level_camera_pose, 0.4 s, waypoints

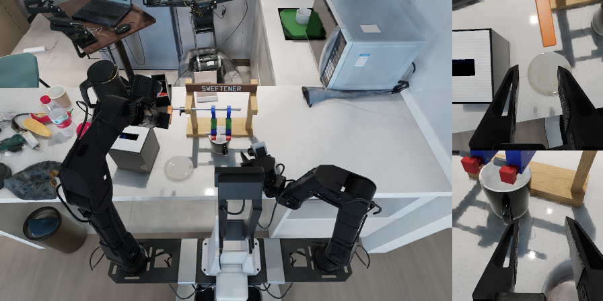R 86 753 486, -33 31 89, 94 0 34, 37. L -204 621 521, 6 81 59, 98 6 -18, 31. Camera 904, 1 84 55, 100 -1 0
R521688372467531589594500534037 L449655380506581559598506482031

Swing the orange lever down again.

R521688372467531589594500534038 L453655381503579561600502493032
